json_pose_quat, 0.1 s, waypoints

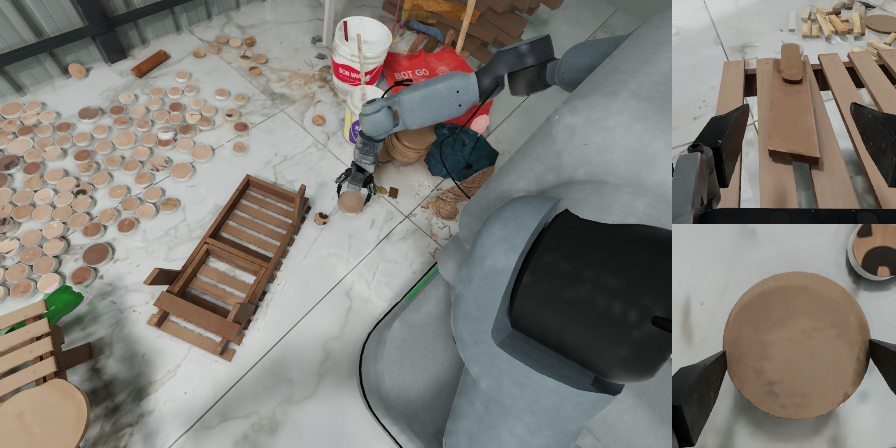R 363 -104 55, -15 27 -95, 87 50 0, 87. L 177 857 234, 33 87 -38, 94 -35 0, 66. Camera 84 395 933, 25 -40 -88, -69 -71 13
{"right": {"position": [0.363, -0.104, 0.055], "rotation": [0.135, -0.495, -0.855, -0.078], "gripper": 0.087}, "left": {"position": [0.177, 0.857, 0.234], "rotation": [0.316, -0.683, -0.472, -0.460], "gripper": 0.066}}

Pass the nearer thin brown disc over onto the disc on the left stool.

{"right": {"position": [0.363, -0.103, 0.055], "rotation": [0.135, -0.496, -0.854, -0.078], "gripper": 0.075}, "left": {"position": [0.176, 0.856, 0.237], "rotation": [0.320, -0.683, -0.472, -0.456], "gripper": 0.067}}
